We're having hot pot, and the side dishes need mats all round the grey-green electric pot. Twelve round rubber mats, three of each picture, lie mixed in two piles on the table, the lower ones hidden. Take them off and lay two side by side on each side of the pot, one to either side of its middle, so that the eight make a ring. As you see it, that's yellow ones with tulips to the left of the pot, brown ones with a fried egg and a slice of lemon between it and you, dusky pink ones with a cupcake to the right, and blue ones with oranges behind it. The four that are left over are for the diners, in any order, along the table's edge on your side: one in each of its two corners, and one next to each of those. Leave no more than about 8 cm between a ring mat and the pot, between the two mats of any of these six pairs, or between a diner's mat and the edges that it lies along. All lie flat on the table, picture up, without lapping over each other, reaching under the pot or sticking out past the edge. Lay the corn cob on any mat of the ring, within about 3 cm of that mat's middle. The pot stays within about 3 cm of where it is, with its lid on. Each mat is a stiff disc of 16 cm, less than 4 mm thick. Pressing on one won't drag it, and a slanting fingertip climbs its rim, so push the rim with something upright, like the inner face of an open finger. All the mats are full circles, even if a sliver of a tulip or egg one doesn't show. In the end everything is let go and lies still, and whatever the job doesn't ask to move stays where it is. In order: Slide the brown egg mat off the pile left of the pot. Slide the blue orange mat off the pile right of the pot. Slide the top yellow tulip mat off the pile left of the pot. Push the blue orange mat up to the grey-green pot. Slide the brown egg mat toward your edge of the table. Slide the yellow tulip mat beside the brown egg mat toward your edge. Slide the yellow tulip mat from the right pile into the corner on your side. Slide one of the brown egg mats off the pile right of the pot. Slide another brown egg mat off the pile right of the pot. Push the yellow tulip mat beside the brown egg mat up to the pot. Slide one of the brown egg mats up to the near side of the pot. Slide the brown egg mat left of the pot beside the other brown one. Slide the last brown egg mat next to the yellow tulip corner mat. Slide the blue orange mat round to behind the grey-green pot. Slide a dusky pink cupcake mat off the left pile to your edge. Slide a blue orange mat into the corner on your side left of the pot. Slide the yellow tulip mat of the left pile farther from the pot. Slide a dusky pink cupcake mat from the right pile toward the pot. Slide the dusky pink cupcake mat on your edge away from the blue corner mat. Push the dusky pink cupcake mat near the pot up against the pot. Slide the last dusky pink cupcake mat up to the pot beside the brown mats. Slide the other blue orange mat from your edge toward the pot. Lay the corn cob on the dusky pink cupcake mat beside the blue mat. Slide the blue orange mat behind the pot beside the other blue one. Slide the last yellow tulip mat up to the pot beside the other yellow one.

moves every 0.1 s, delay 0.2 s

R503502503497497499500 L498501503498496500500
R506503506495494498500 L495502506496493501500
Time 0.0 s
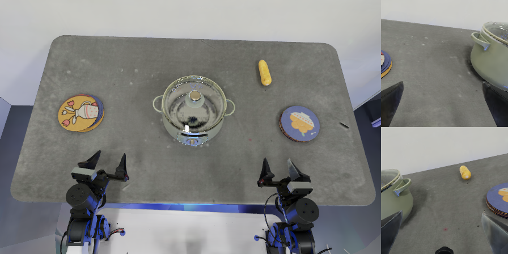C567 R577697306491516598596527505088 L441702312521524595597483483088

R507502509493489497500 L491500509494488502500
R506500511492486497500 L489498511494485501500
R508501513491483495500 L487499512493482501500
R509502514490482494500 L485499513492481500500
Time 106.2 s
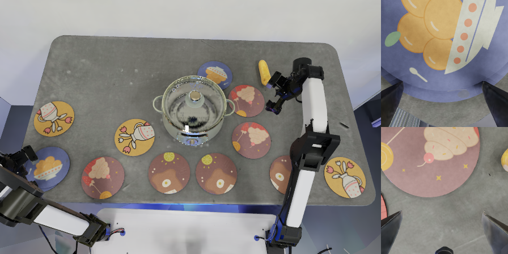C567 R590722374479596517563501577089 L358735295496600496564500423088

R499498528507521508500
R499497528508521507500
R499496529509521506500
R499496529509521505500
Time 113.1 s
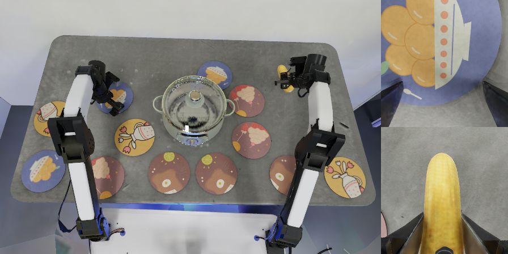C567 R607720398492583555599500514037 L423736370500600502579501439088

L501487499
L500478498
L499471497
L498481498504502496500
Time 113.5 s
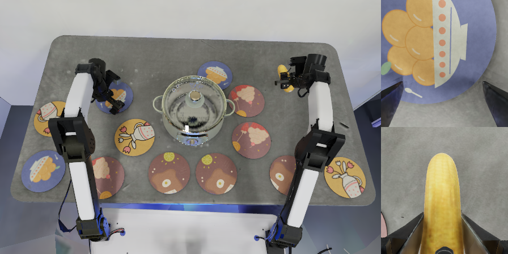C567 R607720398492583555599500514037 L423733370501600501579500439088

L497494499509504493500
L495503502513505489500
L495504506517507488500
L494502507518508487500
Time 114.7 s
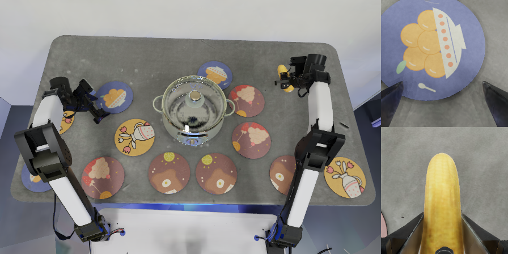C567 R607720398492583555599500514037 L417731370546580538566498425088

L501505505515509483500
L503504505514508484500
L503502507513507485500
L503500507511506487500
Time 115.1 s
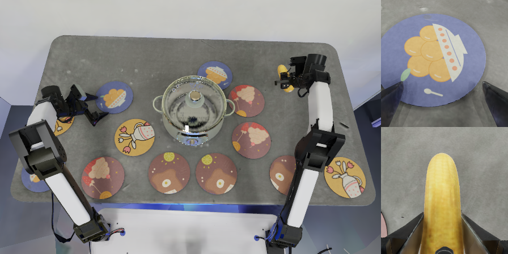C567 R607720398492583555599500514037 L416733371565561546559498419088

L503500505509505489500
L502503502505503494500
L501506501502501497500
L500507501
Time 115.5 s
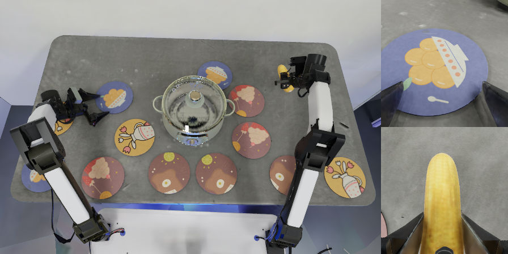C567 R607720398492583555599500514037 L417734373576546547553499415088

L500505501
L500508500
L500510499
L499511499
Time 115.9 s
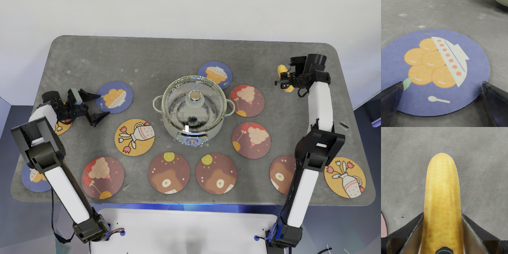C567 R607720398492583555599500514037 L418735374577543547553500415088

L499511498
L499511498
L499510498
L499511498
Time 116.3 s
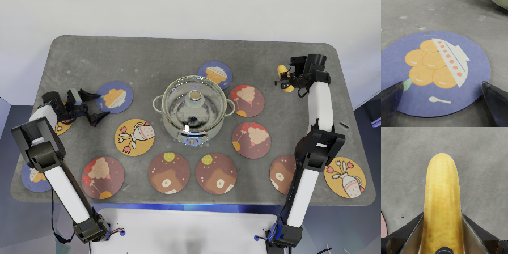C567 R607720398492583555599500514037 L418735374578541548553500415088

L499511498
L499510498
L499509498498500502500
L499509498498500502500
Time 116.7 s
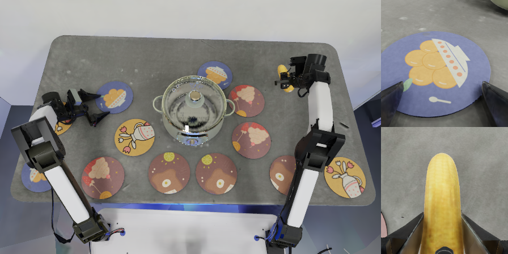C567 R607720398492583555599500514037 L418735374578540548552500415088

L499509498497499503500
L499509498497499503500
L499509498497499503500
L499509498497499503500
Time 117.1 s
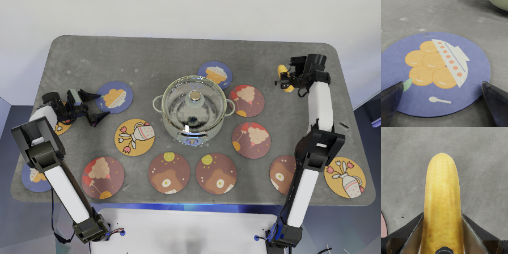C567 R607720398492583555599500514037 L418735374578539548552500415088

L499509498497500504500
L499509498497500504500
L499509498497499504500
L499509499497499503500
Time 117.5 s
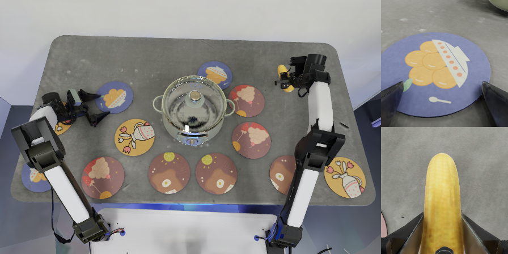C567 R607720398492583555599500514037 L418735374578539548552500415088

L499509499497499503500
R494499497500498500500 L499502498497500503500
R488498494500495500500 L499496498497500503500
R480496490500491500500 L496493498497500503500
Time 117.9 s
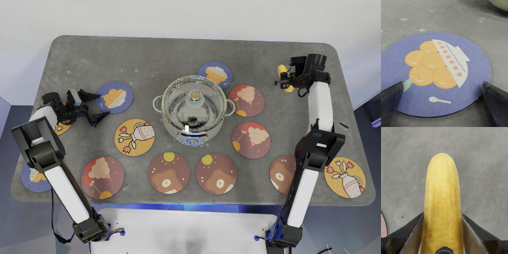C567 R607720398492583555599500514037 L418735374578539548552500415088

R473495488501487501500 L492489498498501502500
R467496485501484501500 L486490498499502501500
R464497484501483501500 L481490499501503498500
R473498489501487500500 L486490499502502497500
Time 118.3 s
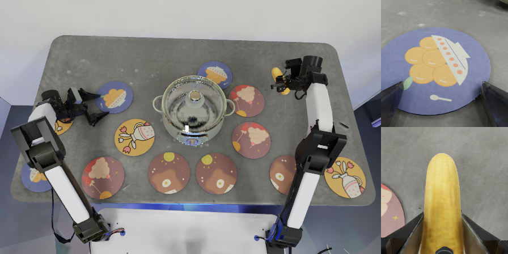C567 R599719394486584553597501524037 L416735374576546545551500414088

R473500489501487501500 L488492499502502497500
R470503485501485501500 L487495501502502497500
R472502487501486501500 L488496500502501497500
R470504488501486501500 L494495500502500496500
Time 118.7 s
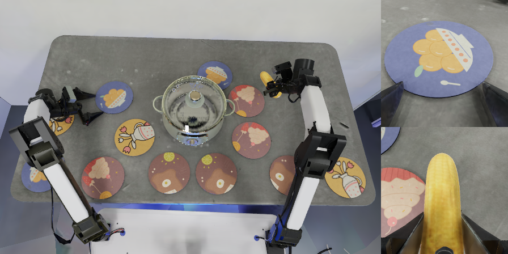C567 R588720389477584550592501540037 L411735374577547542548500412088

R468508485501485501500 L498498500502499497500
R474508487501487501500 L499499500501499497500
R478513490501488501500 L498503500
R478518490502489501500 L498506500
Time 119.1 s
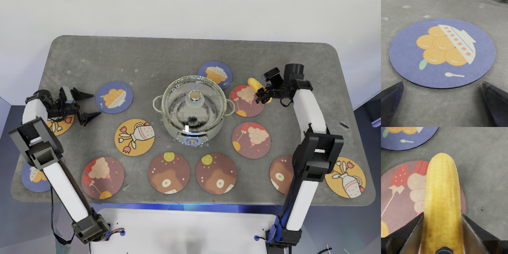C567 R577722384469584545584502555037 L409736374578545542547500412088

R484521492501492501500 L498506500
R490518497501495501500 L498505500
R495512500501497501500 L498505499
R498511499 L498505499
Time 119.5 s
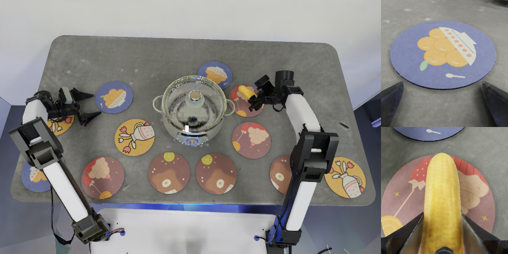C567 R571729381464584542577501564037 L409736374580543543548500412088

R498508498 L498506499
R498506499 L498505499
R498505498500499501521 L498505499
R498504498500499501521 L498505499
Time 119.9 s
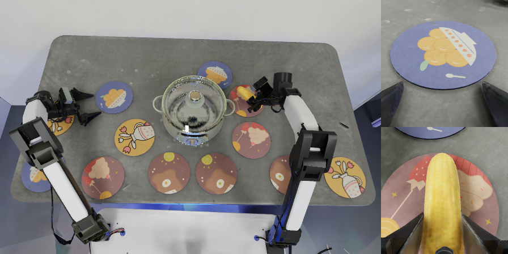C567 R570731381464583542577500564037 L409736374580543543548500412088

R498503498500499501512 L498505499
R498501499 L498505499
R498501498 L498505499
R498501498 L498505499
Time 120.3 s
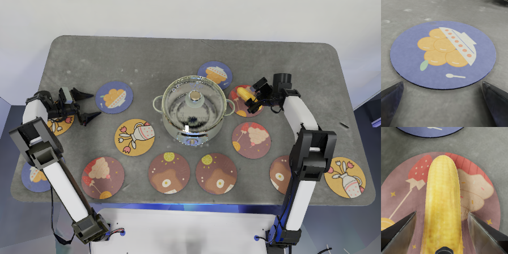C567 R570732381464583543577500564057 L409736374580543543548500412088

R498501498499499501514 L498505499
R499500500500499501514 L498505499
R500500500500500500507 L498505499
L498505499
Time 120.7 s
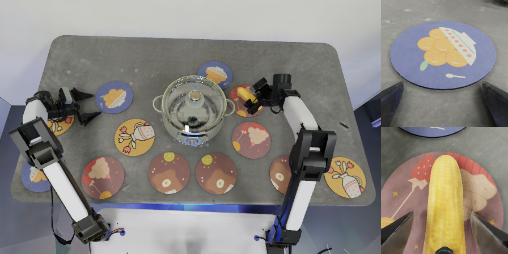C567 R570733380463583542576501565067 L409736374580543543548500412088

L498505499
L498505499
R502490499500501500518 L498505499
R504480497500501500518 L498505499
R508469491499503499509 L498505499
